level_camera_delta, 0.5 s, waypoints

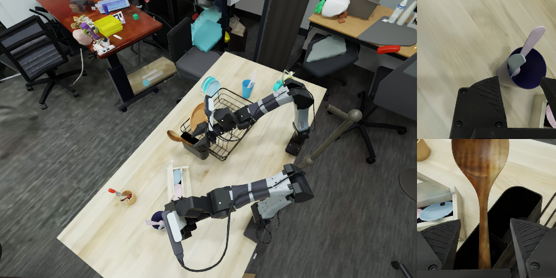R -75 901 580, -87 47 -12, -3 20 98, 60. L -153 876 190, -73 68 -11, -35 -24 91, 51. Camera 1060, 0 84 55, 100 0 0

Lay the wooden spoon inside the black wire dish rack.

R477497496497499505500 L500500500500500500499
